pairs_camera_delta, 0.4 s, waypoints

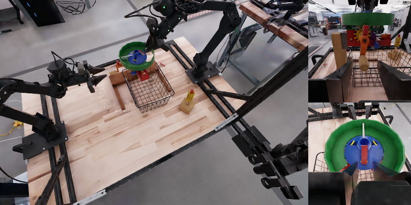R -29 -265 692, -68 51 53, -28 -84 46, 20. L -259 -152 749, 93 -28 24, 37 81 -45, 38. Camera 774, 1 -50 -87

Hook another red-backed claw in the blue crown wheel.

R: position x=+0 y=+0 z=+0 grip=-1 | L: position x=+1 y=+10 z=+17 rotation rx=+0.0 ry=-3.0 rz=-2.3 grip=-1
